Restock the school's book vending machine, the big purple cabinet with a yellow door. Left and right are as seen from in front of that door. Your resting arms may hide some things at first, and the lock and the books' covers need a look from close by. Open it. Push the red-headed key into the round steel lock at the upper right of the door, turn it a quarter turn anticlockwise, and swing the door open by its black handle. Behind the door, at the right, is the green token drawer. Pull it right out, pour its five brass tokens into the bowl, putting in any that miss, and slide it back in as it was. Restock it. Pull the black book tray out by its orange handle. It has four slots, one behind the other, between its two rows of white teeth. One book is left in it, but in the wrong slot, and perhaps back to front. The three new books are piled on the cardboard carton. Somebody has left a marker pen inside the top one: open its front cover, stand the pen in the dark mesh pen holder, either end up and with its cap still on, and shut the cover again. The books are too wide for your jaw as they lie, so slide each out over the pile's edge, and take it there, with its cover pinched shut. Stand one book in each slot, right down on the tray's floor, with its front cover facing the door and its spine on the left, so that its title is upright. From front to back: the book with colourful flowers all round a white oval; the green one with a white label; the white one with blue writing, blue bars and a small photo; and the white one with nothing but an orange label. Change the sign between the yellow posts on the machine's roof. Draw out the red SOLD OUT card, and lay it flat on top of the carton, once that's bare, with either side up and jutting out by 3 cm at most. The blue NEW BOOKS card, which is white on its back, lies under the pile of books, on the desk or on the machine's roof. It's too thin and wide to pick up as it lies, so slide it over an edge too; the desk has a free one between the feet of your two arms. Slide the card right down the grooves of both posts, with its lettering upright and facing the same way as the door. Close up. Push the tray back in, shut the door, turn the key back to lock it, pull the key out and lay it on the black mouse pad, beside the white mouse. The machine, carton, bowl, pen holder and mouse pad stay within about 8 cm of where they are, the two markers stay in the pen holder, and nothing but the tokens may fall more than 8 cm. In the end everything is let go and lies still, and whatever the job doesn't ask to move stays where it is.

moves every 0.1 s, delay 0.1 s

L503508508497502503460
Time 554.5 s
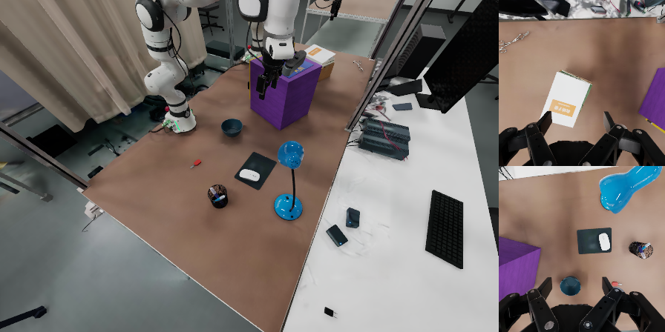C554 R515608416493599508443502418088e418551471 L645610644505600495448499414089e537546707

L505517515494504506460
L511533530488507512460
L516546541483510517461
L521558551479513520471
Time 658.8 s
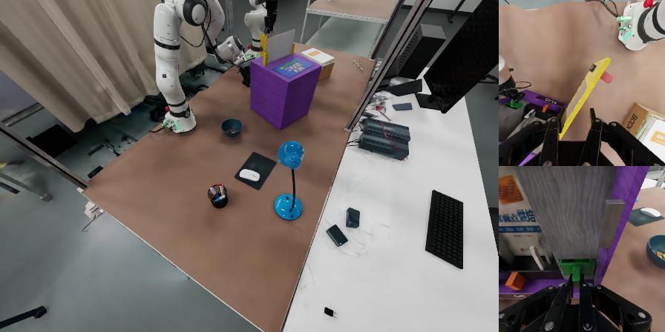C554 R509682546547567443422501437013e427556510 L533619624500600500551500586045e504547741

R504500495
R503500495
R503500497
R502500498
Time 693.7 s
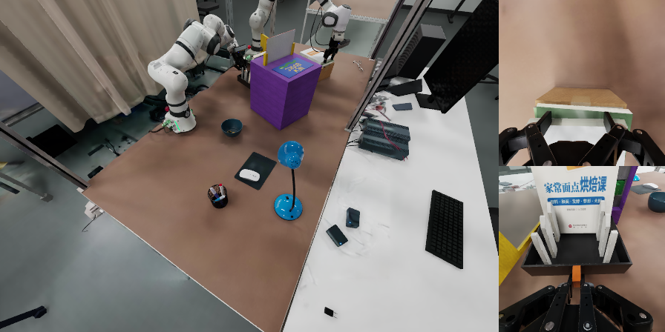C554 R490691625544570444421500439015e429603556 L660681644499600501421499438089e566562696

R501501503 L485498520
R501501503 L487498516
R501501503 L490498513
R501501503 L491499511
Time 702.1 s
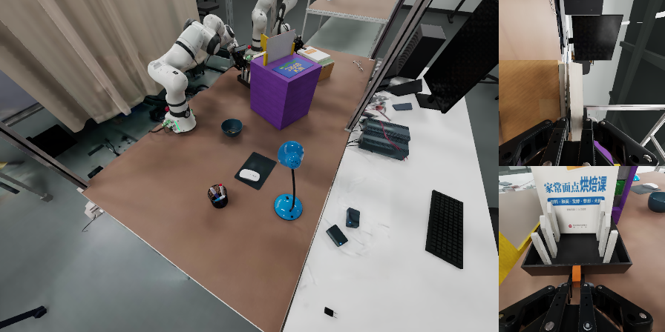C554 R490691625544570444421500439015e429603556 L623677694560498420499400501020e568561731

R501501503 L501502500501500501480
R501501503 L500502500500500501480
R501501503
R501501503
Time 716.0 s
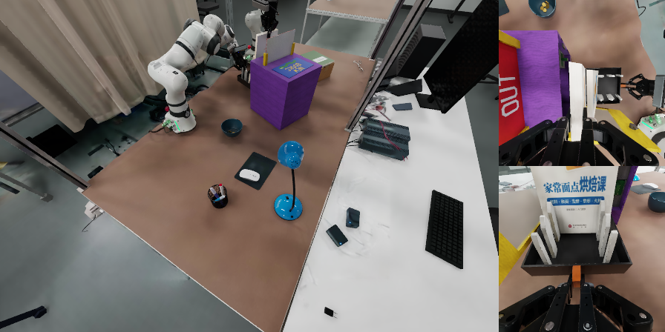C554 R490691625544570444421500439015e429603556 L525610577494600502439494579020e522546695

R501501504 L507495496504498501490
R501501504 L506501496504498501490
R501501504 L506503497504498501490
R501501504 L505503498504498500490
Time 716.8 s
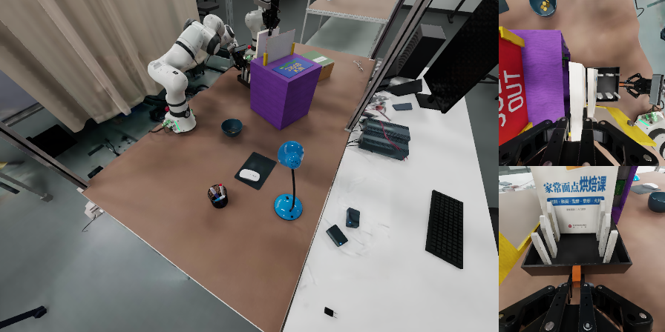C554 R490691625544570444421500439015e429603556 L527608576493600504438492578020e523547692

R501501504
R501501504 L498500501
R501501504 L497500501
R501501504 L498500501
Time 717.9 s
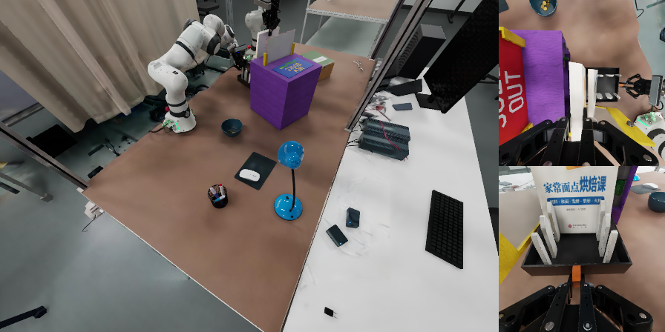C554 R490691625544570444421500439015e429603556 L527608576493600505438491578020e524548691

R501501504 L496513497508500499490
R501501504 L493516492509499499490
R501501504 L493516489509499500490
R501501504 L493515488508499501490
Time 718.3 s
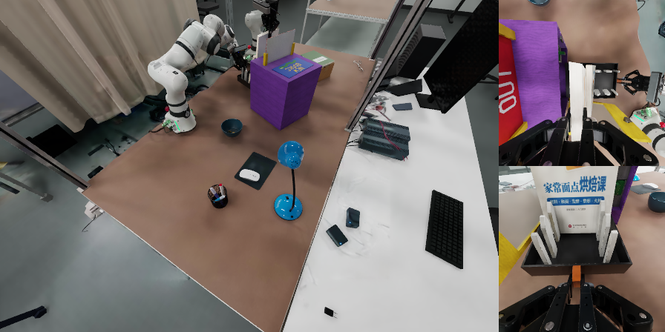C554 R490691625544570444421500439015e429603556 L527610577496599511437488577020e525548688

R501501504 L494510489506500501490
R501501504 L496505491504500502490
R501501504 L496501493
R501501504 L497498495
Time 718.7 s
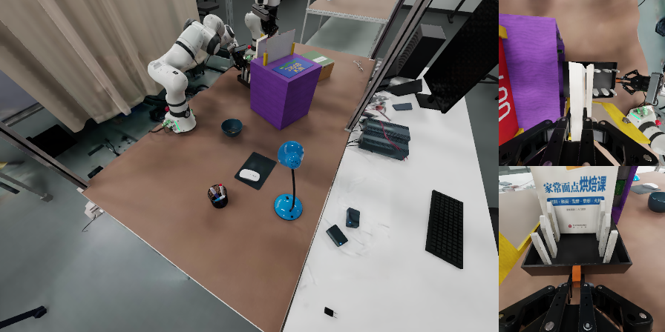C554 R490691625544570444421500439015e429603556 L526614575496598518436484576020e527552682

R501501504 L497505497
R501501504 L495513499500500500490
R501501504 L494521501
R501501504 L494527502
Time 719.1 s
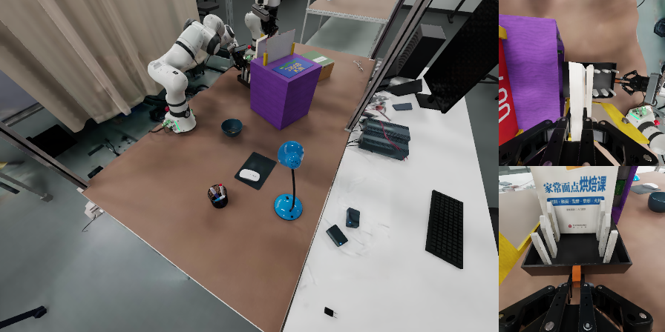C554 R490691625544570444421500439015e429603556 L525615575495598519436483575020e528552681

R501501504 L494530502
R501501504 L495531502498500500490
R501501504 L495531504497500499490
R501501504 L495530505497500499490
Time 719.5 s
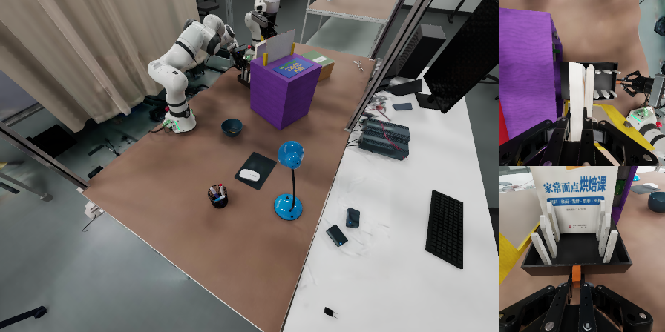C554 R490691625544570444421500439015e429603556 L524622575496598519437482575020e528552681

R501501504 L494530508
R501501503 L494529510
R501501503 L492524508
R501501503 L491520504
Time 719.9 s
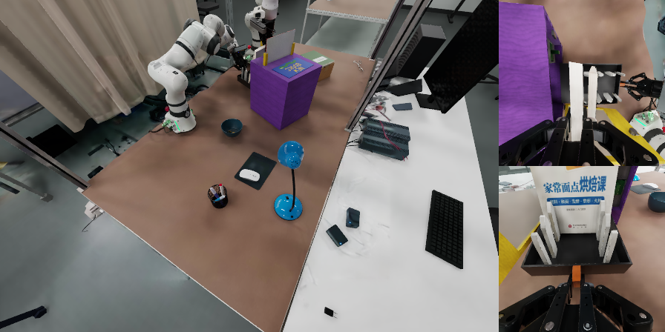C554 R490691625544570444421500439015e429603556 L523629575496598519437483576020e527552681

R501501503 L490516502497500500490
R501501503 L489515500497500500490
R501501503 L493515503495500501490
R501501503 L497515507494499502490
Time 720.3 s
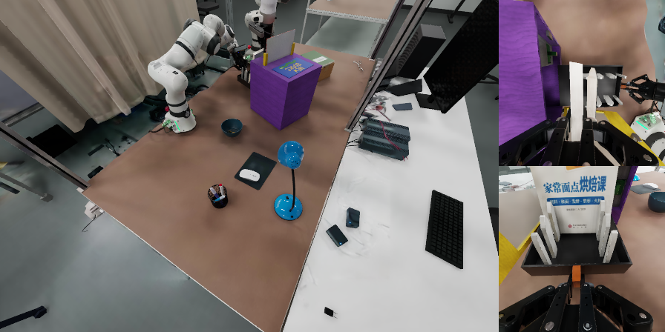C554 R490691625544570444421500439015e429603556 L520633575496598518437483576020e527552682

R501501503 L501514510494499503490
R501501503 L503512512493499504490
R501501503 L505510513493500504490
R501501503 L506509513493500504490
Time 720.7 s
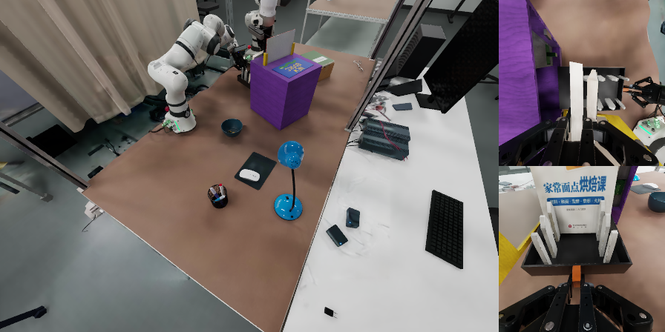C554 R490691625544570444421500439015e429603556 L520637576495599515437485576020e526550684

R501501503 L506509513494501504490
R501501503 L507510513494501504490
R501501503 L507511513494501504490
R501501503 L508514514495500504490
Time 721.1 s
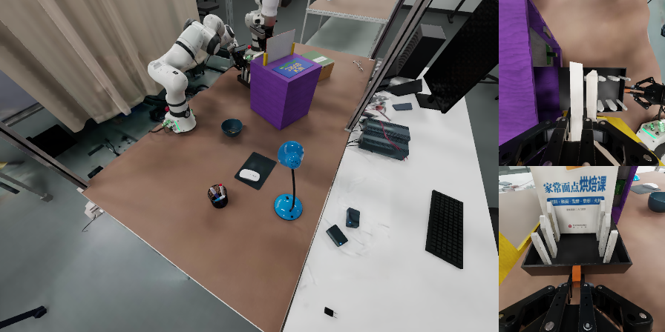C554 R490691625544570444421500439015e429603556 L521638578493599511437487577020e525549688

R501501503 L508515515495500503490
R501501503 L508517516496500503490
R501501503 L508517515497501502490
R501501503 L508518514
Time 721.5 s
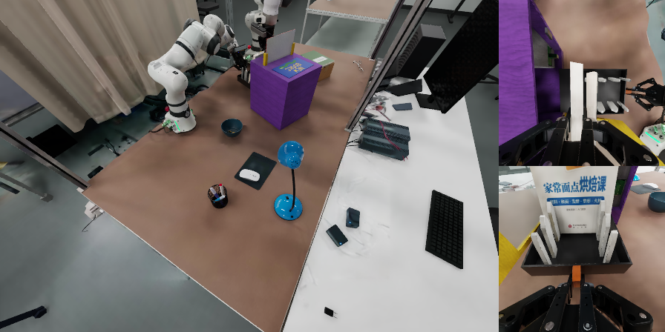C554 R490691625544570444421500439015e429603556 L522638578490599507437488577020e524547691

R501501503 L507518514
R501501503 L507518513
R501501503 L507518513
R501501503 L507518513
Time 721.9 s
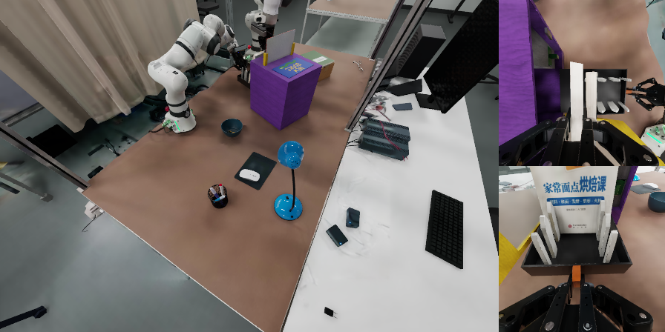C554 R490691625544570444421500439015e429603556 L522638578490599506438489577020e523547692

R501501503 L507518513
R501501503 L506518513
R501501503 L504518512
R501501503 L503518512
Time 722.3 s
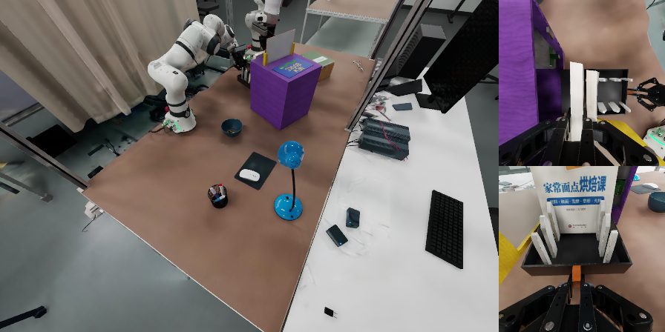C554 R490691625544570444421500439015e429603556 L523638579489599504438490578020e523546694

R501501503 L503518512
R501501503 L503518512
R501501503 L503518512
R501501503 L502518511503500500490
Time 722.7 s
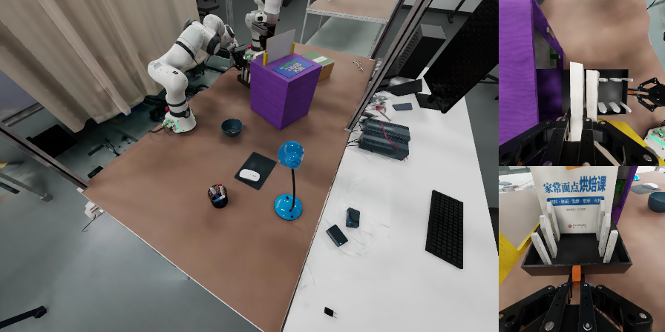C554 R490691625544570444421500439015e429603556 L523638579489599504438491578020e522546694

R501501503 L502518511503500500490
R501501503 L502518511503500500490
R501501503 L502518511503500500490
R501501503 L502518511503500500490
R501501503 L500500500500500500490
R501501503
R501501503
R501501503
R501501503 L501502501
R501501503 L501503501
R501501503 L502504502
R501501503 L503506503
R501501503 L503507503
R501501503 L503509504
R501501503 L503510504
R501501503 L503510504
R501501503 L500505502
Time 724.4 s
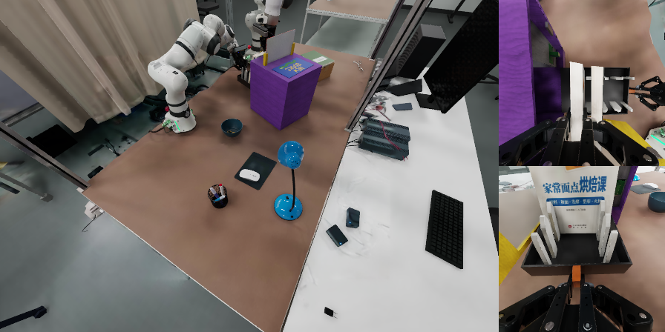C554 R490691625544570444421500439015e429603556 L524641580490599504438490578020e522546695

R501501503 L498500498
R501501503 L497497497
R501501503 L496498497
R501501503 L496499497
R501501503 L496501497
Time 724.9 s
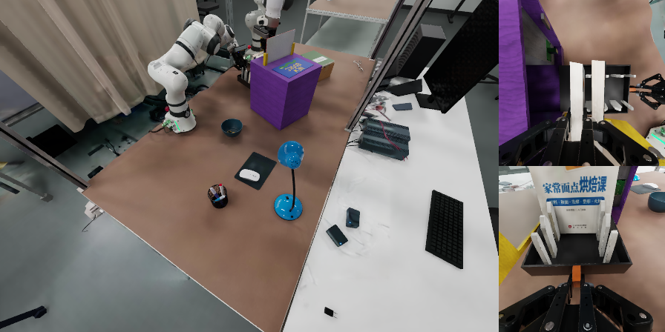C554 R490691625544570444421500439015e429603556 L525643581490599505438490578020e522546695

R501501503 L496501497
R501501503 L496500497
R501501503 L496500497
R501501503 L495500496
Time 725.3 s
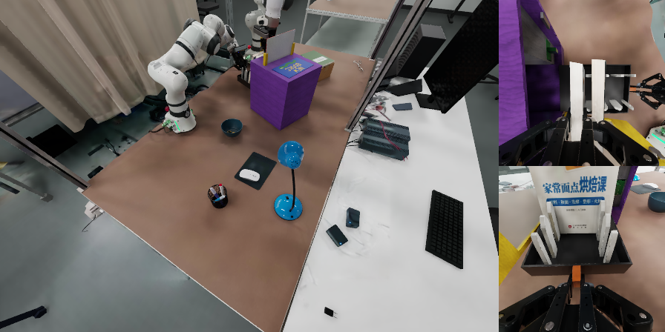C554 R490691625544570444421500439015e429603556 L525643582490599505438490578020e522546695

R501501503 L495500496
R501501503 L495500497
R501501503 L495500497
R501501503 L495500498
